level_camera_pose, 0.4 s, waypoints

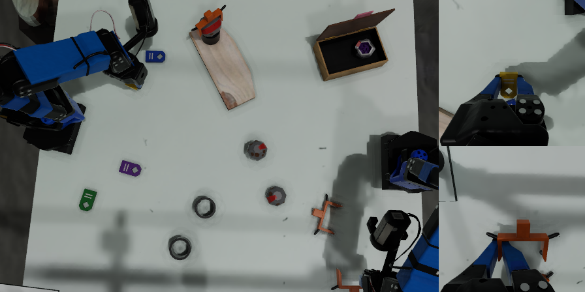R 251 671 -126, -1 100 -4, -100 -1 1, 4. L -168 678 242, 2 100 1, -90 1 43, 22. Camera 722, 0 99 16, 100 0 0
R563668218499600496400499501004 L458669310502600501410501543022

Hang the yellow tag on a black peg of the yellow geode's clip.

R554664225490598481402493519000 L463667314523596514417512555000
